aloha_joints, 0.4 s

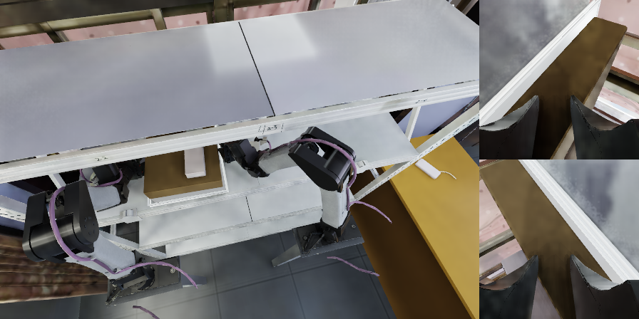R joints 40 113 52 27 21 113, 409 -10 64, 82 22 -52, -54 2 -84, 33. L joints 9 100 33 34 13 -85, 416 298 59, 84 -11 -54, 54 -1 84, 32. Camera -75 22 813, 47 -11 -88, -22 -98 0
[0.151, 1.753, 0.583, 0.587, 0.235, -1.479, 0.37, 0.697, 1.980, 0.915, 0.473, 0.366, 1.969, 0.38]

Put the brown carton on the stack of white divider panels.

[0.125, 1.782, 0.583, 0.596, 0.354, -1.470, 0.37, 0.727, 2.004, 0.923, 0.506, 0.283, 1.965, 0.38]
